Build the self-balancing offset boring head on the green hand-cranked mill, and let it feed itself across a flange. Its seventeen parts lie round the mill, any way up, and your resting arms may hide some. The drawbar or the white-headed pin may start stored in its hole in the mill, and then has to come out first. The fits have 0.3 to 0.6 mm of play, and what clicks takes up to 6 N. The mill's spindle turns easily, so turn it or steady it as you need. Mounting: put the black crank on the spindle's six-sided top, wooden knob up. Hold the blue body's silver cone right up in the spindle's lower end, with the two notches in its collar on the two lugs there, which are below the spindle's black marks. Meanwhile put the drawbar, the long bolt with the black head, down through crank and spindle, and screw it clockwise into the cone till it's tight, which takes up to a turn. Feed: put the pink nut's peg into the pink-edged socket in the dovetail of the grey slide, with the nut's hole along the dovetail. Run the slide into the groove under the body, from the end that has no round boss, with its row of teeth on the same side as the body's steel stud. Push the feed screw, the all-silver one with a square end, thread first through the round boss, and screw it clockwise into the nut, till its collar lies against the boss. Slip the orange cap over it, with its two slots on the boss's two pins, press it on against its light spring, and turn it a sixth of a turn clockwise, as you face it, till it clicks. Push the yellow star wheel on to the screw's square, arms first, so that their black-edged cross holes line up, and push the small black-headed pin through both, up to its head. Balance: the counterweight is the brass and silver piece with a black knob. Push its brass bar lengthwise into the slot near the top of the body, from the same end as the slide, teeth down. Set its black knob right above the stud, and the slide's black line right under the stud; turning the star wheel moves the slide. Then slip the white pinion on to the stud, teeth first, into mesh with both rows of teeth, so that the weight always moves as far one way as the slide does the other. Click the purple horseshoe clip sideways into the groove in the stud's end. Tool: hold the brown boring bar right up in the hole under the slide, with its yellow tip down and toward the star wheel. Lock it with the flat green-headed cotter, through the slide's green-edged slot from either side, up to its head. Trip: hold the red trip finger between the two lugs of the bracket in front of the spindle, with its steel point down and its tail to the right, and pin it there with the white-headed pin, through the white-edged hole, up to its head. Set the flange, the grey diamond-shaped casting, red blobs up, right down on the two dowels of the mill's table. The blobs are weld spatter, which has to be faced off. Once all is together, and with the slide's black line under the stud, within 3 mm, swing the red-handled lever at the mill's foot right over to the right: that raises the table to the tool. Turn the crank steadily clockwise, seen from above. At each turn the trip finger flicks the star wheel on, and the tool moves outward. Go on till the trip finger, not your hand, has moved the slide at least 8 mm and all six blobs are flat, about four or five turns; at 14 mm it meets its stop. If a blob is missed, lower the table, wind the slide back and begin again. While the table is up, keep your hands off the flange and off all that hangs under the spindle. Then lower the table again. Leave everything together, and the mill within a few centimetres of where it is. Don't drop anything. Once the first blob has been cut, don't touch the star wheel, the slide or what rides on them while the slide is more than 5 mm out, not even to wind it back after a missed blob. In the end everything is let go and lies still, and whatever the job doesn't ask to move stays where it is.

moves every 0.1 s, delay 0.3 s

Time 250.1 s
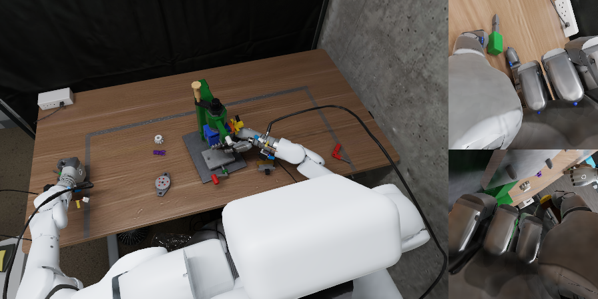C557 R490724398419549468536499407010e601693318 L337746382413537533535500594019e405667267

L502501500500500499494
L501501500500500500494
hold
hold
hold
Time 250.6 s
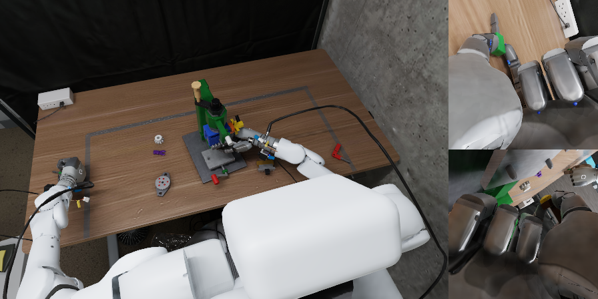C557 R490724398419549468536499407010e601693318 L337746382413536532535500594009e405667267

hold
L500488499
L500475500
L519467499501503501494
L539468498501507501494
L561481494501511500494
L567488491501512500494
L570492488500513500494
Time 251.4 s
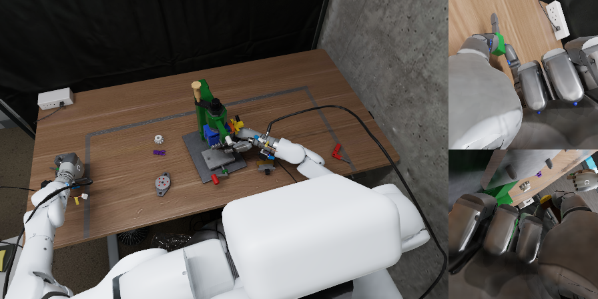C557 R490724398419549468536499407010e601693318 L344736381413536535537500593009e402661260

L570492487500513501494
L569491487501513501494e501484476
L570492486501513500494e504490476
L569490486501513499494
L568488487501513500494
